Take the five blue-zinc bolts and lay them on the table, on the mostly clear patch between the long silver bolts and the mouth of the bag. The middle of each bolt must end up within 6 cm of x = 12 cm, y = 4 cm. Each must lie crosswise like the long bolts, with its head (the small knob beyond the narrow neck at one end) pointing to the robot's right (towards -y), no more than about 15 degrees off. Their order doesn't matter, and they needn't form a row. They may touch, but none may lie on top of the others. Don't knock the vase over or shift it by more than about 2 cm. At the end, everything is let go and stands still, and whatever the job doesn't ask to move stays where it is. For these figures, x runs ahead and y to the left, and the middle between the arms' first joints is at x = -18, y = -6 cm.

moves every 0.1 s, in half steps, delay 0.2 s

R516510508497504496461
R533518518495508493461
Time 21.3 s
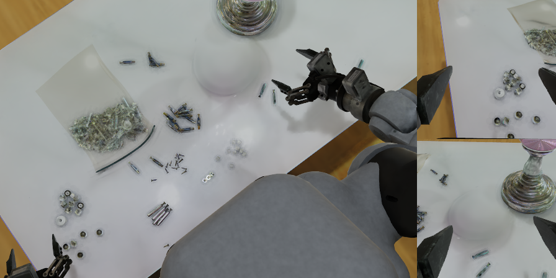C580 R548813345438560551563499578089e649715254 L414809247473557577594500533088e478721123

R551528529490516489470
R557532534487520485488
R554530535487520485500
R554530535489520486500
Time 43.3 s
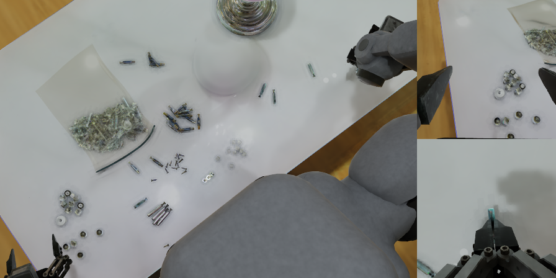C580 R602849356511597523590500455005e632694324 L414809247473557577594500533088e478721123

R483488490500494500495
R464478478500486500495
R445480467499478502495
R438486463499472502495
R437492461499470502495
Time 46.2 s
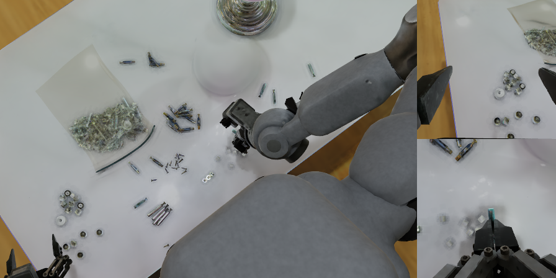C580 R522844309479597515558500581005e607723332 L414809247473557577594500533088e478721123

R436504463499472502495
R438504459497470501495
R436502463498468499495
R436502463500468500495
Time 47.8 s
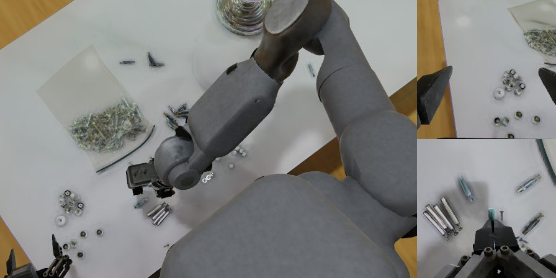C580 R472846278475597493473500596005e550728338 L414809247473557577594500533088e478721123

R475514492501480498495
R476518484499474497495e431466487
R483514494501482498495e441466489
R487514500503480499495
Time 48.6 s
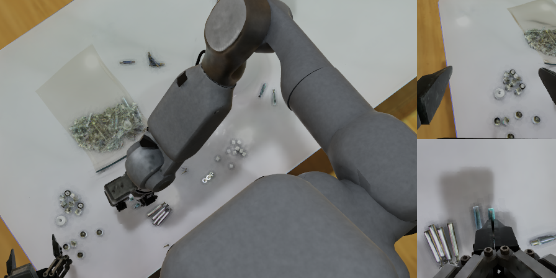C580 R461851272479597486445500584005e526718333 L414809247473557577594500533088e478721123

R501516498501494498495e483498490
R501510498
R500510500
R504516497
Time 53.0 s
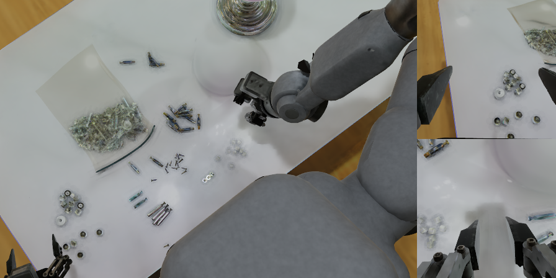C580 R532845325477597511544500590032e603701343 L414809247473557577594500533088e478721123

R557500547500526500500
R558500546500526500500
R559500548502526501500
R560502546502526501500e544490472
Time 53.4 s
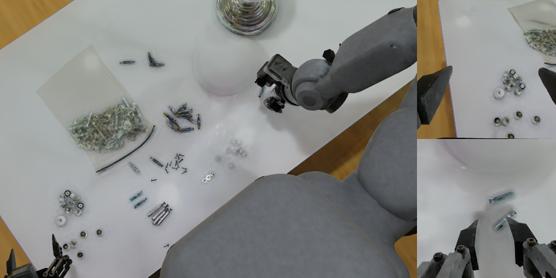C580 R545845334480597514559500581032e613698338 L414809247473557577594500533088e478721123

R560504546500526500500e540492473
R560506546500526500500
R555506547503524499500
R535504528503514499500
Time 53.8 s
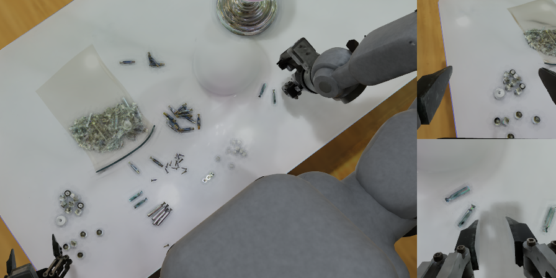C580 R557845343483597518573501568032e621696334 L414809247473557577594500533088e478721123

R525504521500514500500
R525506523499520502500
R519504520502514501500
R516506517500516500500
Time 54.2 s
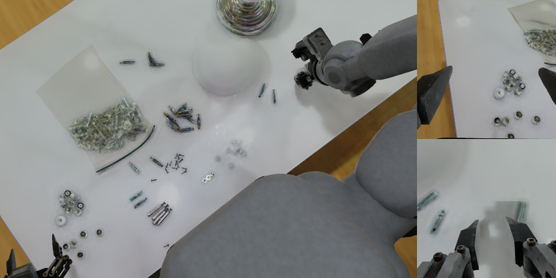C580 R564846348485597520581500558032e623695332 L414809247473557577594500533088e478721123

R515508514500520500500
R512506517503514499500
R510506511501512498500
R510508511500514500500
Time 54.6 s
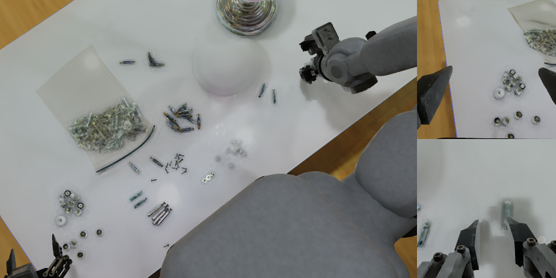C580 R568848351487597522588500548032e623695332 L414809247473557577594500533088e478721123

R510508511502516501500
R507506508501510498500
R504508506501506498500
R503510508500508500500e498512499
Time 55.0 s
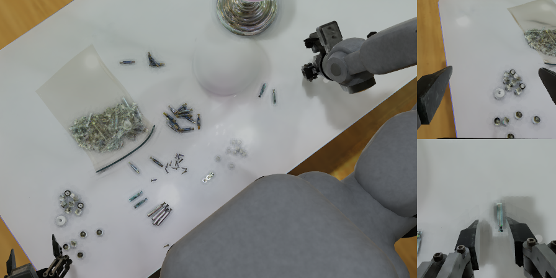C580 R570849353489597523592501539032e623696332 L414809247473557577594500533088e478721123

R505510504500508500500
R503506504
hold
R498500504
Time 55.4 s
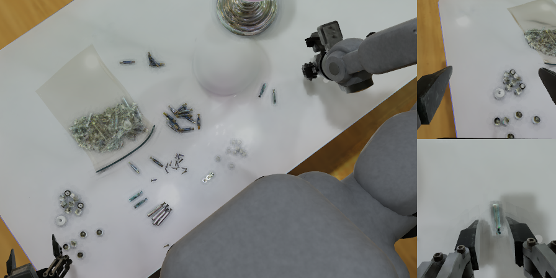C580 R571851353491597523594501535032e622697332 L414809247473557577594500533088e478721123

hold
hold
hold
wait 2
R505506503501500498488
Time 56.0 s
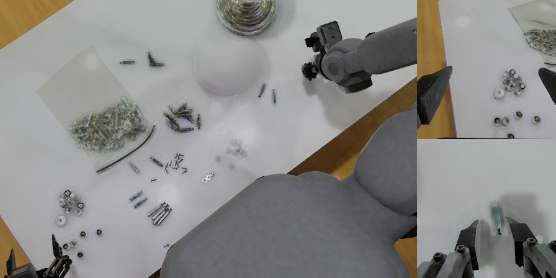C580 R571851353491597523594501535032e622698332 L414809247473557577594500533088e478721123

R511514505501500498488
R510518503500500500491
R504518500
R500518496
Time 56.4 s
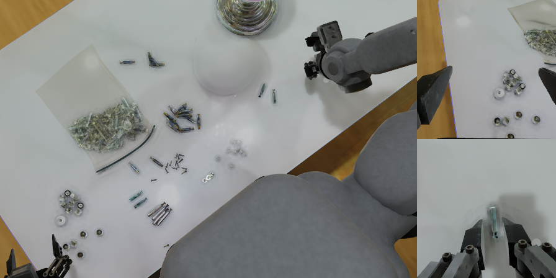C580 R572853355492597524594499534022e621699332 L414809247473557577594500533088e478721123

R497516496
R498512495
R499508497
R499506497499500502489
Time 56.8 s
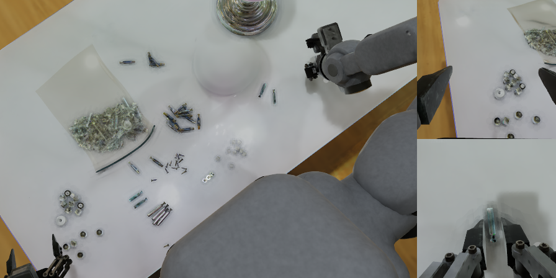C580 R572856355492597524594499534021e620701333 L414809247473557577594500533088e478721123

R499506497499500502490
R495506496499500502483
R492504494499498502488
R491492491499498502495
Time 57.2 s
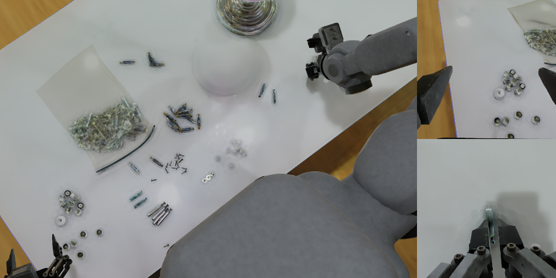C580 R573857355492597525594499533009e620701333 L414809247473557577594500533088e478721123

R493482492497498501495
R489462490497500501495
R483448494
R480464495
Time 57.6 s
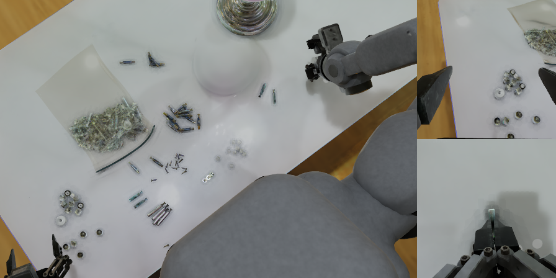C580 R573855354492597524594499534005e620700333 L414809247473557577594500533088e478721123

R487486498
R496496498
hold
hold
